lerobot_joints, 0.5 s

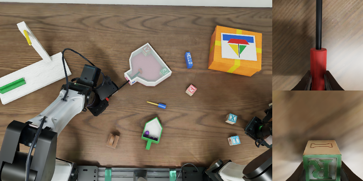R joints -50 86 36 -31 -4 -12, 166 -433 16, 15 -8 -99, -61 -79 -3, 30. L joints -15 90 45 -34 8 32, 268 157 34, 15 -16 -97, -73 -68 0, 16. Camera 27 30 892, 33 -1 -95, 1 -100 2
{"right_j1.pos": -50.2, "right_j2.pos": 86.3, "right_j3.pos": 36.0, "right_j4.pos": -30.6, "right_j5.pos": -3.9, "right_j6.pos": -11.8, "right_grip.pos": 31, "left_j1.pos": -14.9, "left_j2.pos": 90.3, "left_j3.pos": 44.8, "left_j4.pos": -33.6, "left_j5.pos": 7.6, "left_j6.pos": 31.8, "left_grip.pos": 17}

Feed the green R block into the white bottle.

{"right_j1.pos": -48.4, "right_j2.pos": 79.3, "right_j3.pos": 41.4, "right_j4.pos": -41.6, "right_j5.pos": -1.2, "right_j6.pos": -5.9, "right_grip.pos": 0, "left_j1.pos": -10.2, "left_j2.pos": 85.6, "left_j3.pos": 40.2, "left_j4.pos": -35.9, "left_j5.pos": 8.6, "left_j6.pos": 38.5, "left_grip.pos": 0}
